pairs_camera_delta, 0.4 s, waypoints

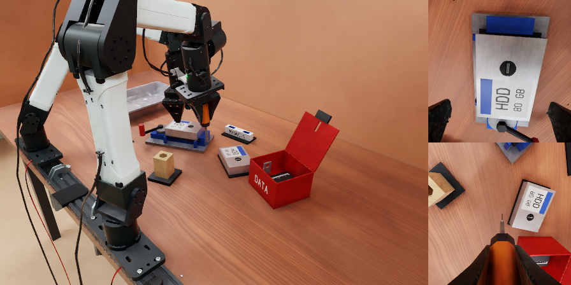R -26 -66 804, 9 77 64, 85 -40 35, 24. L -98 -98 1005, 8 85 51, -26 52 -82, 90. Camera 521, 0 -87 -50

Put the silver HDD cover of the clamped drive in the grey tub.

R: position x=+0 y=+0 z=+0 rotation rx=+0.0 ry=-0.1 rz=-0.1 grip=-24 | L: position x=+7 y=+8 z=+2 rotation rx=+0.0 ry=+1.4 rz=+1.7 grip=+1
